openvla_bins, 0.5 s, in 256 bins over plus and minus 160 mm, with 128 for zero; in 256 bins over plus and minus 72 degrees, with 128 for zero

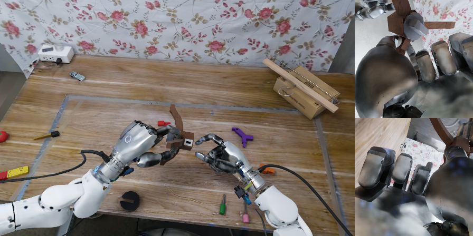R 63 93 829, -92 -33 -21, -3 59 -80, 33, tips 30 -137 246, 30 -180 245, 29 -143 144, 51 -138 138, 63 -148 117. L 3 65 759, 83 2 56, 10 -99 -13, 11, tips -38 159 226, -39 180 226, -14 157 133, 6 159 130, 23 168 117. Camera 891, 0 -60 -80

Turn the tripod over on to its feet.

101 132 122 127 127 131 96 128 128 128 128 128 128 128 128 128 128 128 128 128 128 128 128 128 128 128 128 128 0 128 128 128 128 128 128 128 128 128 128 128 128 128 128 128
